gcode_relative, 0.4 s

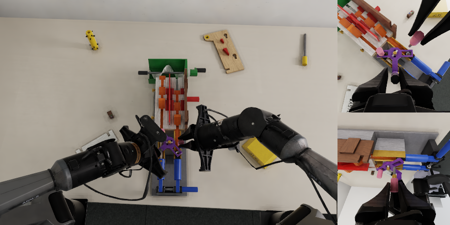R 188 -14 168, -1 64 -77, -100 -4 -3, 15. L 175 64 136, 34 -34 -88, -72 -70 0, 21. Camera -3 12 840, 38 3 -93, 5 -100 -1

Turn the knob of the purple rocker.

T1 G91 G1 X-1.1 Y2.5 Z-6.8 A0.5 B0.3 C-0.3 S0.0
T2 G91 G1 X0.0 Y0.0 Z0.0 A0.0 B0.0 C0.0 S20.5
